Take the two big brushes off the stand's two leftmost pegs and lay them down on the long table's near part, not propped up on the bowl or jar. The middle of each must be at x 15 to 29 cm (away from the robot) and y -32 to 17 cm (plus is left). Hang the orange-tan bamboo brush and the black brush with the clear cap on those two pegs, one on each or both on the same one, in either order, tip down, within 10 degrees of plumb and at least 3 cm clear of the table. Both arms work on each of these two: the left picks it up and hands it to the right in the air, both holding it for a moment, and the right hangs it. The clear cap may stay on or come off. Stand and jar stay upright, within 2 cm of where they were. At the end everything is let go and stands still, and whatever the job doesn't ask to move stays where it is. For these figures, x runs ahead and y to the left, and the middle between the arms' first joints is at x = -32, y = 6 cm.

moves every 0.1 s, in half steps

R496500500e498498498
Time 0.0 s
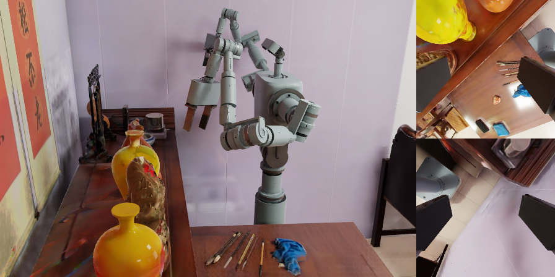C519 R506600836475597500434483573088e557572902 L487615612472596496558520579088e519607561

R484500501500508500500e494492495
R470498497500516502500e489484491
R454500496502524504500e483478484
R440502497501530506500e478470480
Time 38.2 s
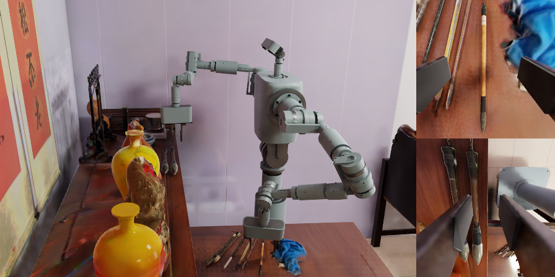C519 R462676744501600500599499511033e480602829 L556744608508590542598500481088e618636536

hold
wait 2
L500504500496500500493
L500506500494500501493
L498510502494500501480
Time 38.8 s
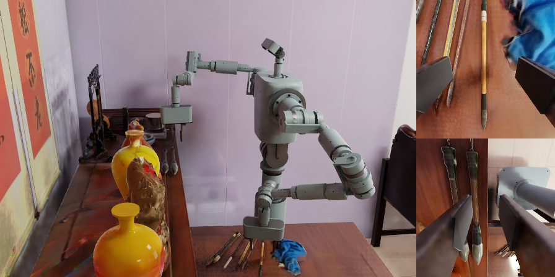C519 R462676744501600500599499511033e480602829 L556745608508592539598500481076e618637536

L498514500490502501482
L498516502490502503477
L498516504490500503481
L500516502490500503476
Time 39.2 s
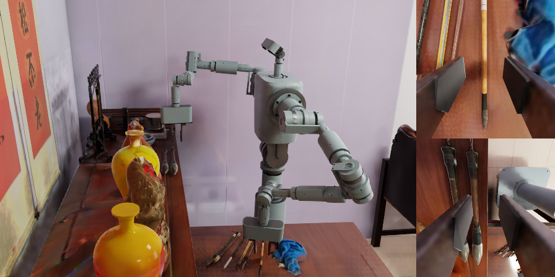C519 R462676744501600500599499511033e480602829 L556749607506595531598500480042e618643537

L500514502490502503481
L500516502492500501485e509538517
L498518504494500501490e510538519
L502520504
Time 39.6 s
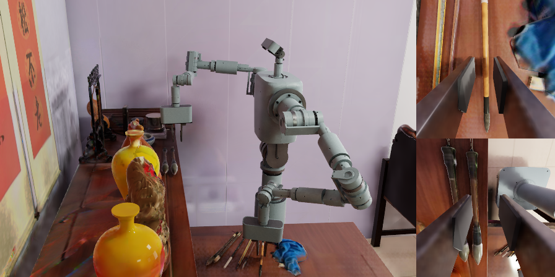C519 R462676744501600500599499511033e480602829 L555752608505596526598501479023e619649540

L500522502
L502520500
L502516500
L500512500
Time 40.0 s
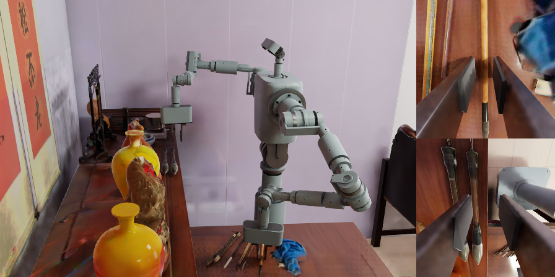C519 R462676744501600500599499511033e480602829 L556756608505597526598500479022e619651541

L500510500e509516511
L500504500500500500478e509514509
L502502502500500500478
L500500500500500500492
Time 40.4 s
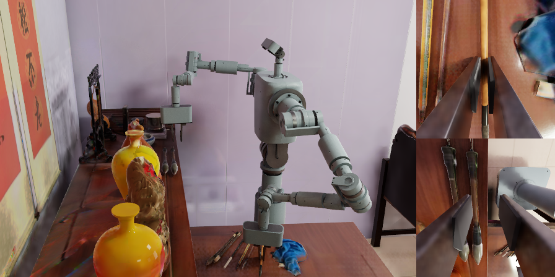C519 R462676744501600500599499511033e480602829 L556757608505597526598500479008e620653542

L500500500500500500492
L500500500500500500492
L500492500
L500484500
L496462498506500499492
L494442495510500497492
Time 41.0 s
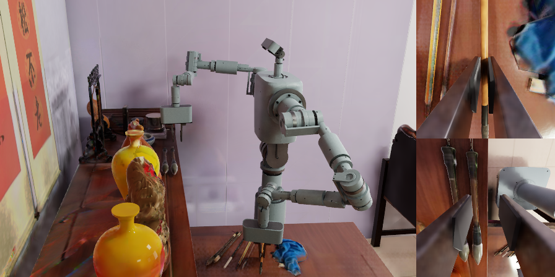C519 R462676744501600500599499511033e480602829 L556751608507596529598499480008e620648540

L493426491516500497492
L489414487522500496492
L491432483516500495492
L493456489512498497492
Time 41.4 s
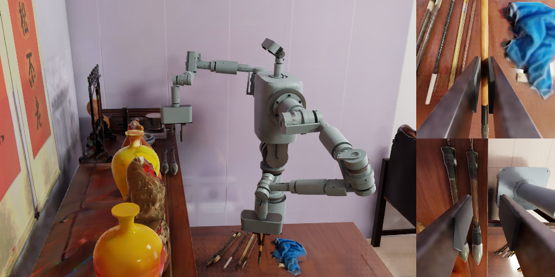C519 R462676744501600500599499511033e480602829 L554736607509591541598500479008e619634535

L497478494506500499492
L498494496
hold
hold
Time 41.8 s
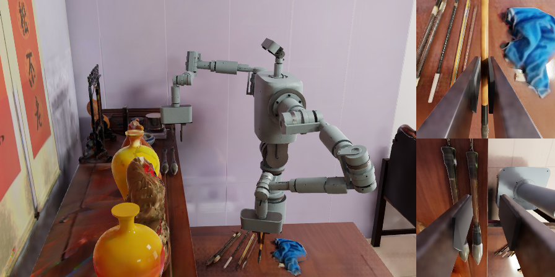C519 R462676744501600500599499511033e480602829 L554734606509590543598500479008e618632535

hold
L495500510504496500492e500506502
L481496538512490499492e497530506
L463490575524482496492e493564513
L438476613537474495492e486594523
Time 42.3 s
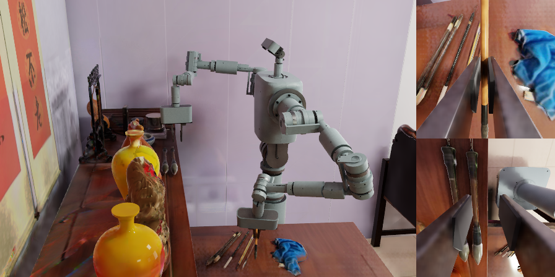C519 R462676744501600500599499511033e480602829 L550733614507585552599501486008e618638536

L421458644549470492492e475616534
L407430668559472489492e462634549
L400400678566476484492e444642563
L397366682572480480492e429642580
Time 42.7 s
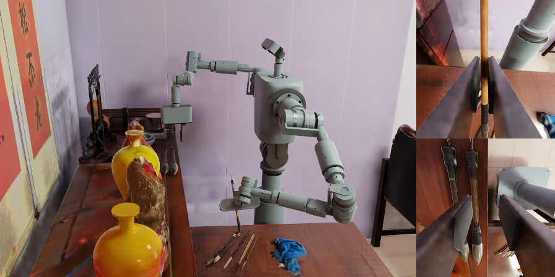C519 R462676744501600500599499511033e480602829 L529715653499550586599489507008e608668549

L404332678576488479492e415636595
L415304663578498477492e402624608
L429278646581508475492e389610623
L449266620579518475492e384590630
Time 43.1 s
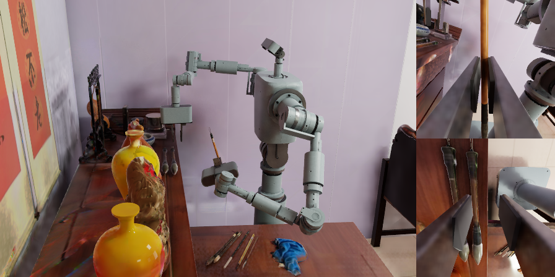C519 R462676744501600500599499511033e480602829 L512672686504493600594468494008e587693572

L470266592572526476492e384568632
L488282563564532480492e392546627
L500298544558536483492e399528623
L508332525545534486492e416514607
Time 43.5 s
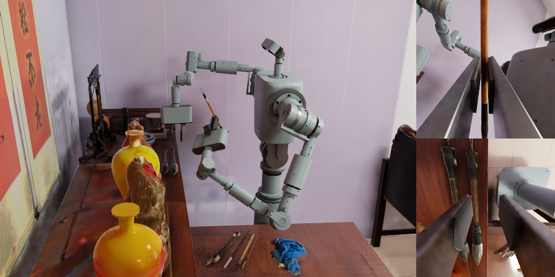C519 R462676744501600500599499511033e480602829 L510627699521448583583465456008e566703597

L513366511535530489492e434504586
L512404503525524494492e452498564
L506446501514514497492e471498538
L502478500506506499492e489498515
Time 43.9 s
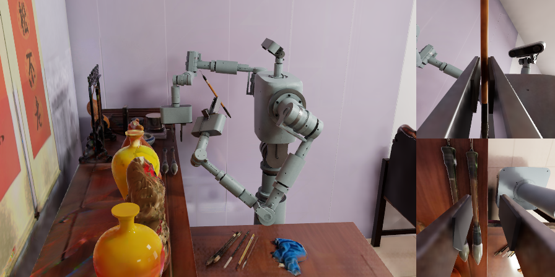C519 R462676744501600500599499511033e480602829 L512609699530434569573470439008e557704610

L502496500
hold
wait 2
R497492494498496504500e502494502
R490474481493488509500e504474504
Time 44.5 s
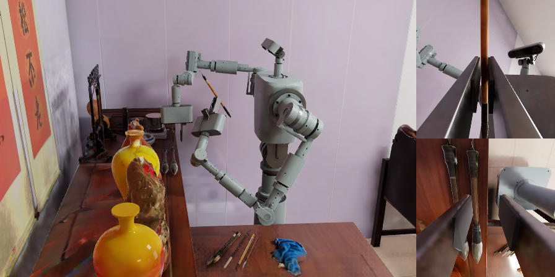C519 R462675743499600499599501513033e480600829 L512609699530434569573470439008e556704610

R479446466488476519500e509446507
R472418453485464529500e517422510
R471390439483454539500e527400512
R478368432482446545500e539384516
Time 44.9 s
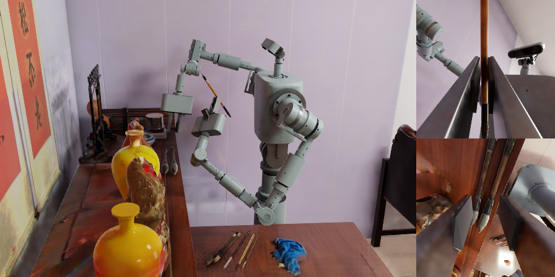C519 R458660733482597485591522536033e483587830 L512609699530434569573470439008e556704610

R490350427485438551500e555372517
R507344426489434557500e569370516
R528340428494430562500e583370519
R550336432498428566500e599372521
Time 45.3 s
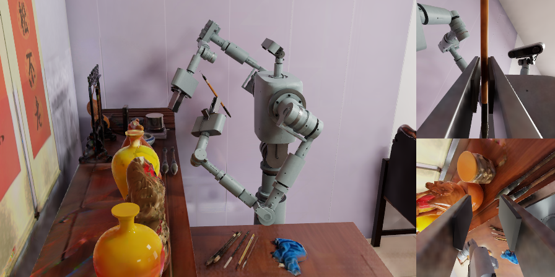C519 R461623714456579457537560571033e500557835 L512609699530434569573470439008e556704610

R569348442502430564500e608384522
R585366451508434565500e616396522
R598380459510438565500e623408521
R601402469511442561500e620426523
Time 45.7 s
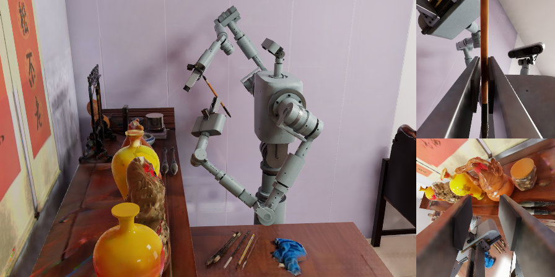C519 R480596702451558435469557576033e524536839 L512609699530434569573470439008e556704610

R598422477511450555500e614442522
R588444486512460547500e601456517
R575458491511466539500e587468516
R553472497507476529500e563480512
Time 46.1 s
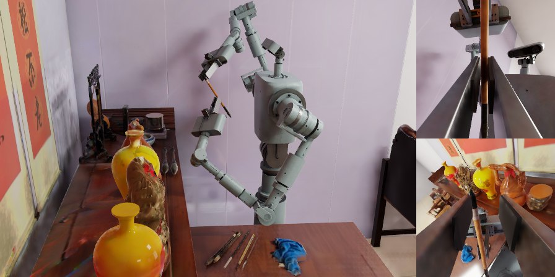C519 R498584699454548425432535564033e543527842 L512609699530434568573470439008e556704610

R532486499505486516500e537490507
R512494501501496506500e514496503
hold
hold
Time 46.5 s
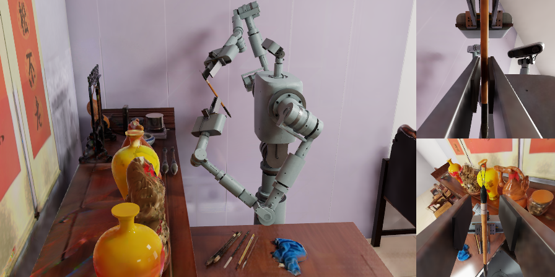C519 R501583699455546424427531561033e547526843 L512609699530434568573470439008e556704610

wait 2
R498502496
R495504491
R491508483500500500493
R490510477500500500493
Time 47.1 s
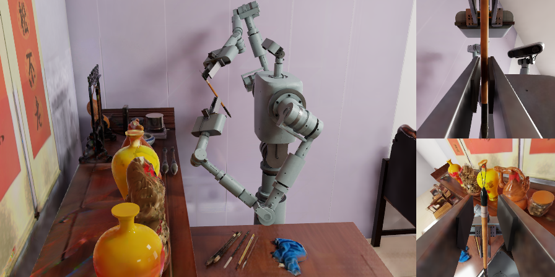C519 R500584697455546424427531562029e547525841 L512609699530434568573470439008e556704610

R490512477502500500494
R490512479502500500495e504492472
R490512481e504492474
R487512485
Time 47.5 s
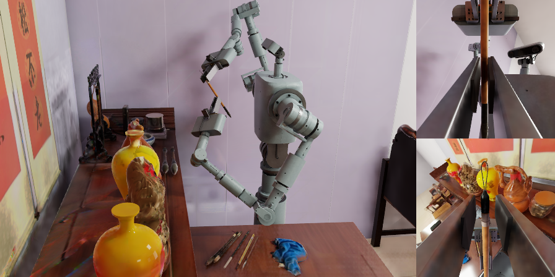C519 R497586692455547424427530562024e546524835 L512609699530434568573470439008e556704610

R491508487
R495506493
R498502496500500500477
R500502498500500500477
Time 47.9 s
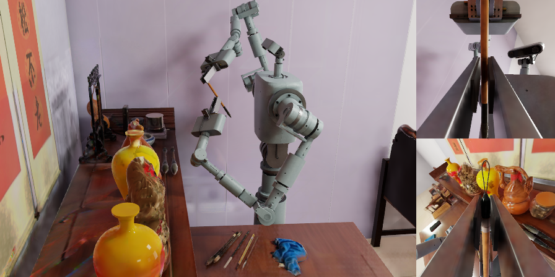C519 R497587691455547424427530562009e545524833 L512609699530434569573470439008e556704610

R500502500500500500491
R500500500500500500492
R500500500500500500492
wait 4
L500500500500500500514
L500500500500500500514
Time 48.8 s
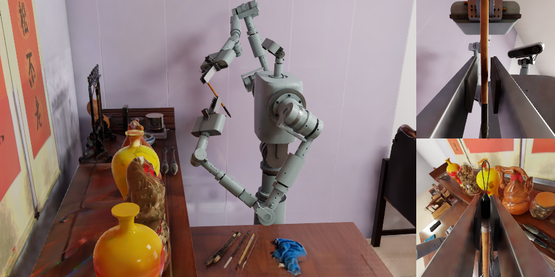C519 R496587691455546424427530562009e545524833 L512609699530434568573470439018e556704610

L500500500500500500506
hold
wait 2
R505492509 L497494494
R509482517 L493486485
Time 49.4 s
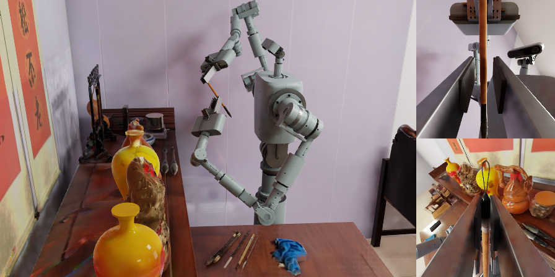C519 R497587691455547424428531562009e545524834 L512609699530434568573470438022e556703610

R516468527e537496533 L488476473500500500511
R523460536e540500546 L485470467500500500511
R517464530 L486476473500500500506
R514472523 L490482479
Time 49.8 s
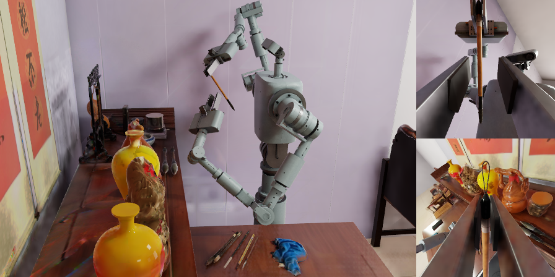C519 R501580698455547424428531562009e551524842 L509603693530434568573470438035e553701607

R507486513 L495492490
R502496502 L498498496
hold
hold
R490500501500502500492e496500500
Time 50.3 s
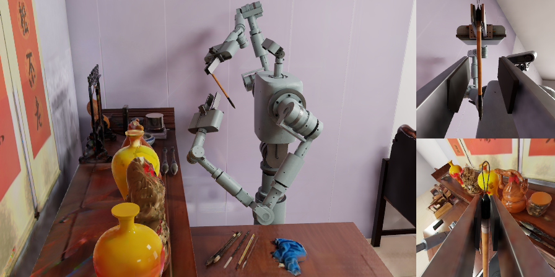C519 R501579699455546424428531562009e551525843 L509602692530434568573470438035e552701606

R461502505498508498492e487502493
R423510509498516498492e471504485
R382518516500524498492e454506474
R349530525502530498492e441510467
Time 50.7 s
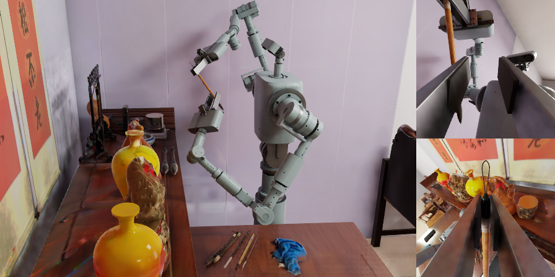C519 R481581702445546431437532571009e544526840 L509602692530434568573470438035e552701606

R324540537502534500492e431516462
R307552549504538502492e424522457
R300562562504542504492e420528451
R299570572505542509492e416536448
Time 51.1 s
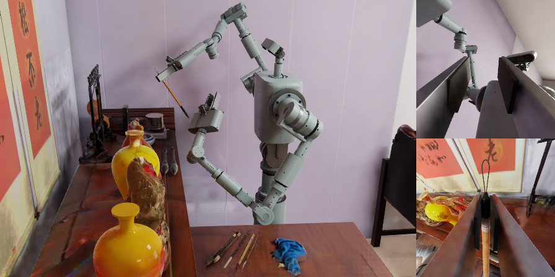C519 R439591714425545451460528587009e528531830 L509602692530434568573470438035e552701606

R300576583509542515492e415544444
R316574584510538519492e417550444
R332568581510534521492e421556445
R349566575512528525492e425562443
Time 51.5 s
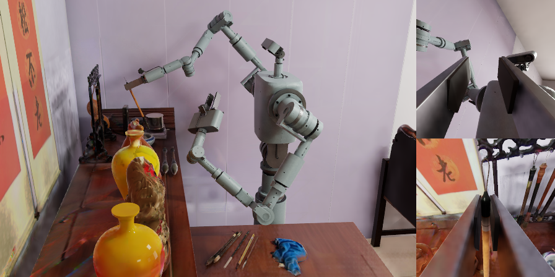C519 R400605732409534478483518597009e511542819 L509602692530434568573470438035e552701606

R372558561513522529492e431564446
R393550547513516529492e439566446
R415542527511510529492e448564451
R435532512510504527492e456560456
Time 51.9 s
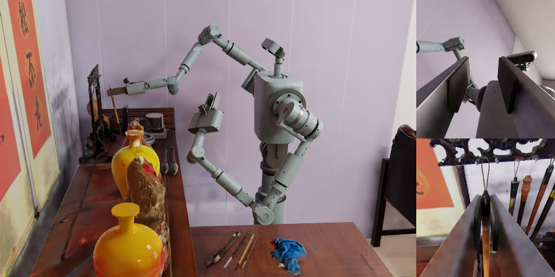C519 R378613741401514490491507599009e499555808 L509602692530434568573470438035e552701606

R454528498510500523492e465552465
R468520495508498521492e472544471
R481518490505496514492e482534478
R491510493503498506492e491518487
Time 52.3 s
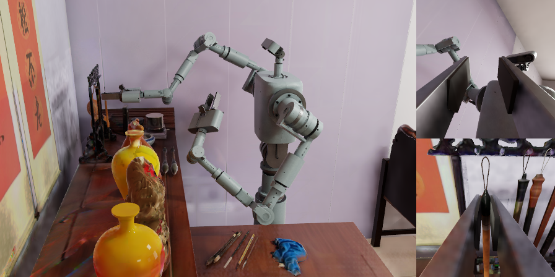C519 R372617740401502490490501599009e494563803 L509602692530434568573470438035e552701606

R496506496e497508494
hold
hold
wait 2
R490486495
